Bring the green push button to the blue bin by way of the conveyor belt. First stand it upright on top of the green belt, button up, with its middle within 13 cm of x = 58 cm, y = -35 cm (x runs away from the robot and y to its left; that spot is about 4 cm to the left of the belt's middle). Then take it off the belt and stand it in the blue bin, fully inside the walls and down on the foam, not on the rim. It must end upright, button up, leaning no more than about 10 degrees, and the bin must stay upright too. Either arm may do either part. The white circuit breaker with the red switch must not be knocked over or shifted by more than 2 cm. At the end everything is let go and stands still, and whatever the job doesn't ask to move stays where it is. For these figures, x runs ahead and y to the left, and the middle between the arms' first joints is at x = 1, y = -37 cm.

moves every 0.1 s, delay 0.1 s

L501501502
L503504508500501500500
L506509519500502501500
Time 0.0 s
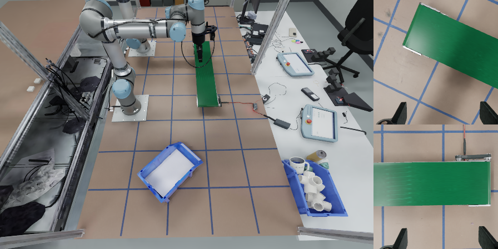C560 R521675471511599500501500400089 L512673577499600508543508410089

L510515531499504501500
L513522545499505502500
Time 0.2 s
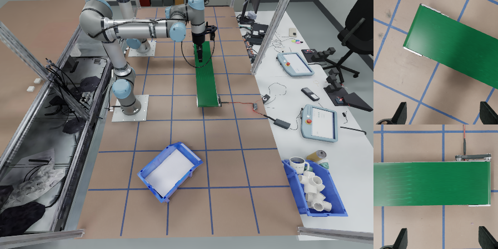C560 R521675471511599500501500400089 L512674579499600508542508410089

L514529559499507502500
L514535572498508502500
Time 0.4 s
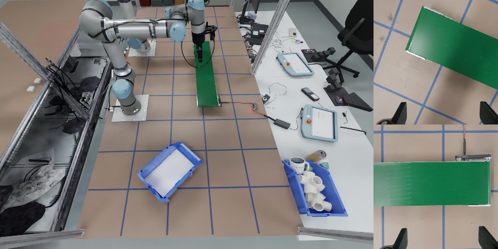C560 R521675471511599500501500400089 L514676584498600508540508409089

L513540585498510502500
L509545595498511502500
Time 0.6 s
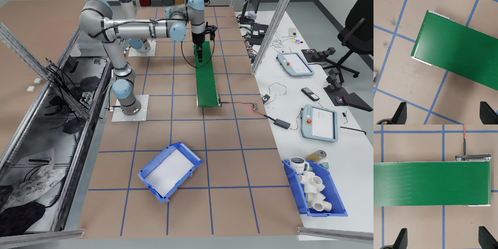C560 R521675471511599500501500400089 L516680592498600508537508407089

L504549605497512502500
L497552612497513502500
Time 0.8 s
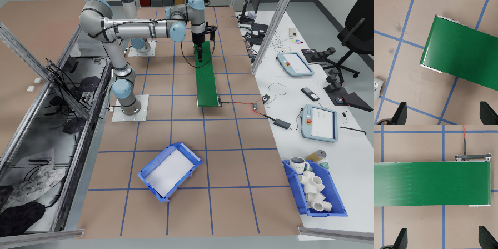C560 R521675471511599500501500400089 L517685603497600507533507406089

L489554618497514502500
L488542591498511501500
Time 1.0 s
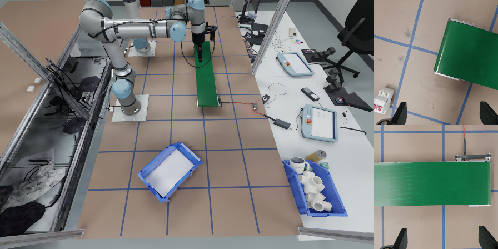C560 R521675471511599500501500400089 L517691617497600506527506404089

L481543592498511501500
L473545594497512500500
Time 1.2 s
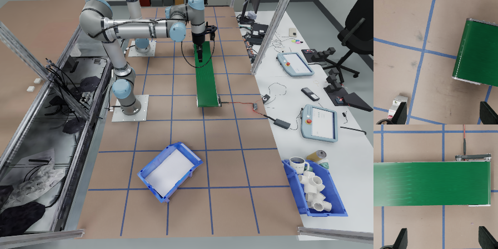C560 R521675471511599500501500400089 L516697630496600505522506403089

L464550602497513500500
L454553608497514500500
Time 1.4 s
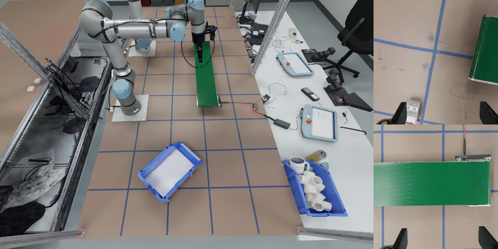C560 R521675471511599500501500400089 L513702641496600504518505402089

L461542583498511500500
L455542581498512500500
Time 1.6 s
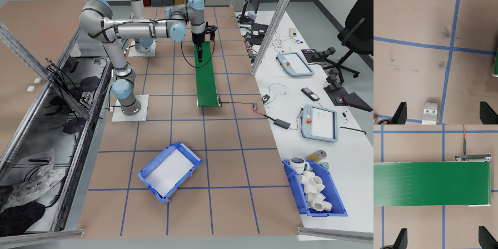C560 R521675471511599500501500400089 L509708653496600503512503401089

L449542578498512499500
L440544579498513499500
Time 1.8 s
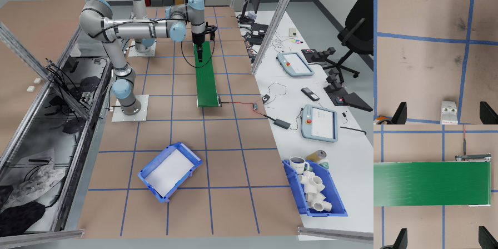C560 R521675471511599500501500400089 L504713663497600502507503400089

L433546578498513499500
L429545573498513499500
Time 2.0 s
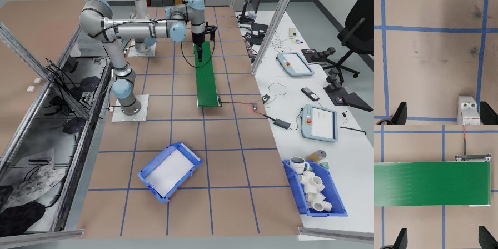C560 R521675471511599500501500400089 L497719673497600502502502400089

L429543565498512498500
L431539557499512498500
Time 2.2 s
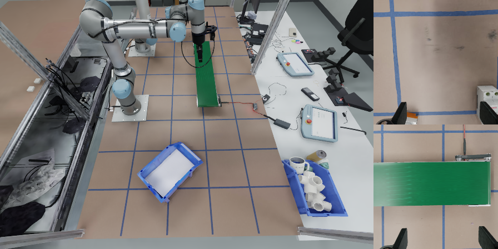C560 R521675471511599500501500400089 L489724682498600501496501400089

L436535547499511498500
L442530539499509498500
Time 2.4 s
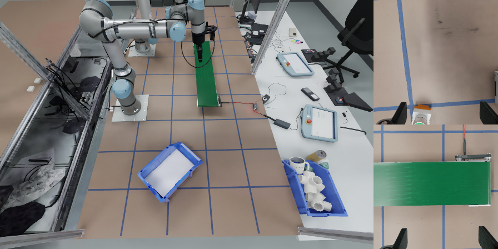C560 R521675471511599500501500400089 L480729690498600501491500400089

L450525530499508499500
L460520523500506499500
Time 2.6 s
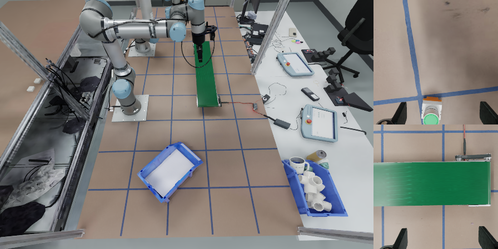C560 R521675471511599500501500400089 L473733695499600500487500401089

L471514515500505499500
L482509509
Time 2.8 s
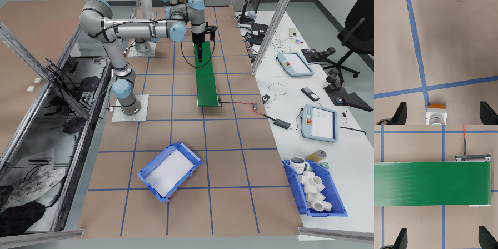C560 R521675471511599500501500400089 L468735698500600500484500401089

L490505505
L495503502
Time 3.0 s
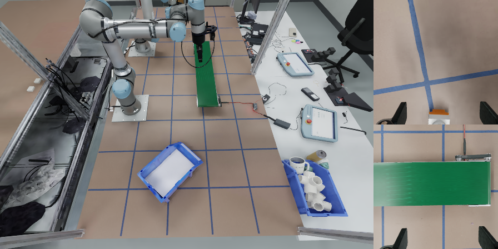C560 R521675471511599500501500400089 L465736699500600500483500401089

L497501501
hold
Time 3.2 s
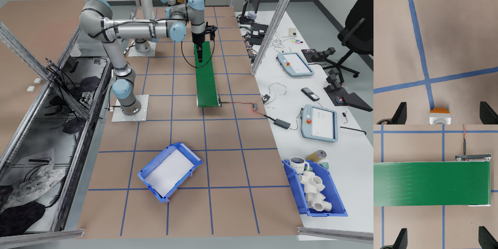C560 R521675471511599500501500400089 L464737700500600500482500402089

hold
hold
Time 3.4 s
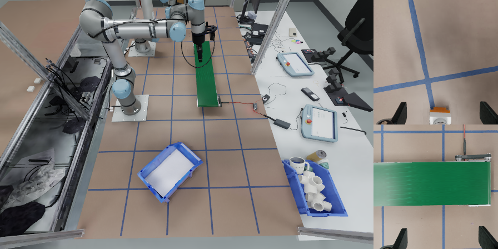C560 R521675471511599500501500400089 L464737700500600500482500402089

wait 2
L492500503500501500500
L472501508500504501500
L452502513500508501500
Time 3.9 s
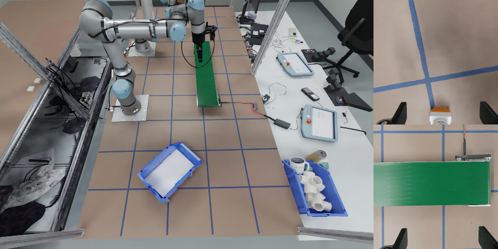C560 R521675471511599500501500400089 L463737700500600500482500402089

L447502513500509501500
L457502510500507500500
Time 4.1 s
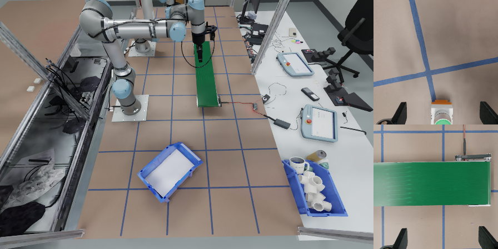C560 R521675471511599500501500400089 L459737701500600500479500402089

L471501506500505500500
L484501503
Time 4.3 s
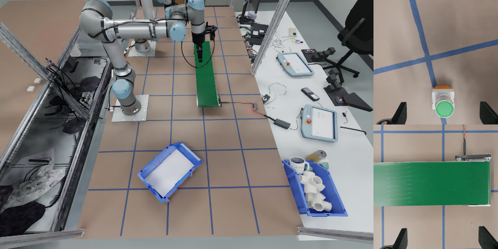C560 R521675471511599500501500400089 L453737703500600500476500403089

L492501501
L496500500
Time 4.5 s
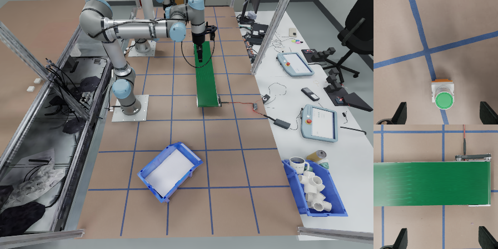C560 R521675471511599500501500400089 L450737703500600500474500403089

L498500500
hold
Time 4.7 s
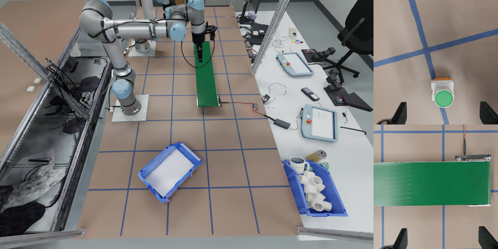C560 R521675471511599500501500400089 L450737703500600500474500403089

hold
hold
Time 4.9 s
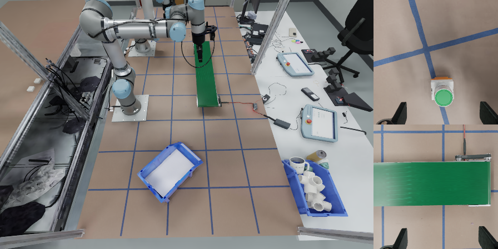C560 R521675471511599500501500400089 L449737703500600500474500403089

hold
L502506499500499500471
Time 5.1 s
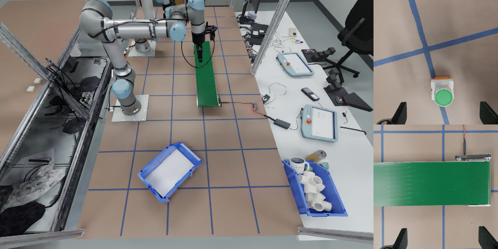C560 R521675471511599500501500400089 L449737703500600500474500403089

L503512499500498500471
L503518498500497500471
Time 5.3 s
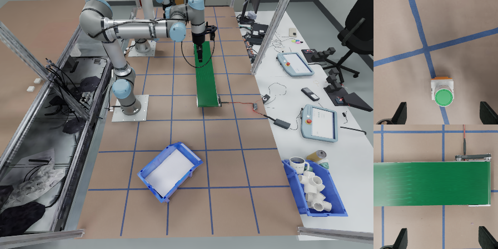C560 R521675471511599500501500400089 L449738703500600500474500403089

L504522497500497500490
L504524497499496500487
